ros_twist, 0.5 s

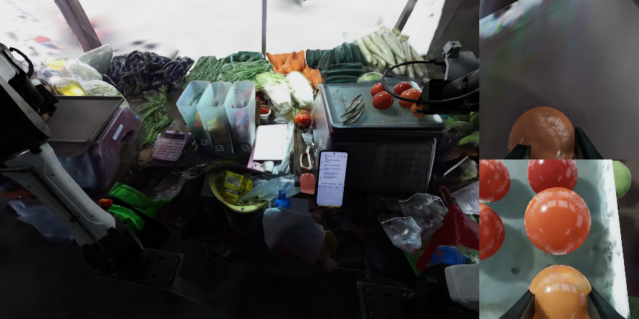R 402 -352 312, 61 1 -80, 3 -100 0, 31. L 332 719 286, 25 52 -81, 89 -45 -1, 25. Camera -77 3 651, 62 16 -77, 16 -98 -7

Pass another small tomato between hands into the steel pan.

right_twist: {linear: {x: 0.001, y: -0.001, z: 0.001}, angular: {x: 0.00, y: -0.01, z: -0.01}}
right_gripper: {position: 0.029}
left_twist: {linear: {x: 0.000, y: 0.000, z: 0.001}, angular: {x: 0.00, y: 0.00, z: 0.00}}
left_gripper: {position: 0.022}
